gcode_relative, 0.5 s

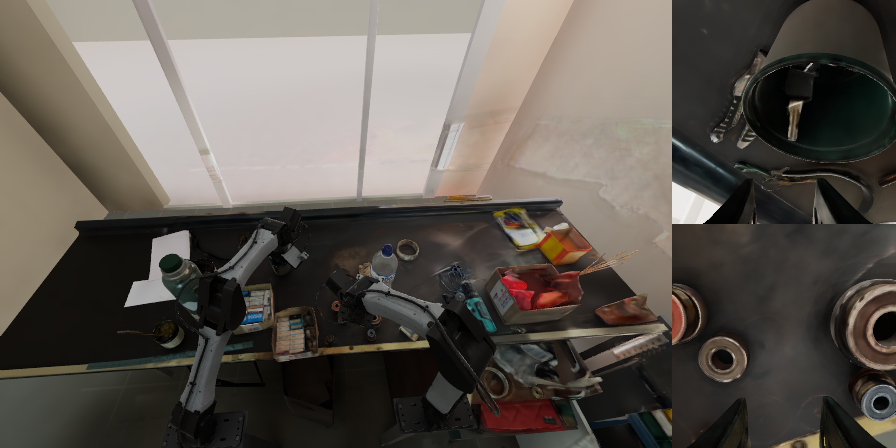R 260 -121 79, 21 -4 -98, -37 -93 -4, 34. L 521 145 112, 43 25 -87, -78 59 -22, 29. Camera -91 -37 907, 67 -4 -74, -7 -100 0

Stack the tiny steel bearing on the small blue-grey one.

T1 G91 G1 X67.5 Y19.5 Z1.1 A-0.6 B-3.7 C1.2 S34.2
T2 G91 G1 X0.0 Y0.0 Z0.0 A0.0 B0.0 C0.0 S29.8
